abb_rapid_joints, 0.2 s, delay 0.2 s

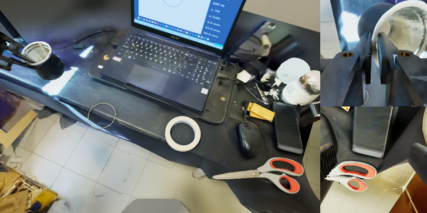R joints -57 64 88 -103 33 135 11, 455 -414 119, -3 0 -100, 0 -100 0, 75. L joints -126 -89 108 -94 -15 109 -89, 626 341 126, 29 -13 -95, 86 -40 32, 7. Camera 307 -27 546, 41 0 -91, 0 -100 0
T_ROB_R: MoveAbsJ [-57.0,63.7,87.6,-103.0,33.3,134.7,11.0], vmax, fine, tool0;
T_ROB_R: g_MoveTo 74.5;
T_ROB_L: MoveAbsJ [-125.6,-89.1,108.2,-94.2,-14.5,108.8,-88.9], vmax, fine, tool0;
T_ROB_L: g_MoveTo 6.8;

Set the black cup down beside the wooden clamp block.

T_ROB_L: MoveAbsJ [-124.5,-88.8,108.6,-93.7,-14.5,107.2,-88.4], vmax, fine, tool0;
T_ROB_L: g_MoveTo 0.0;
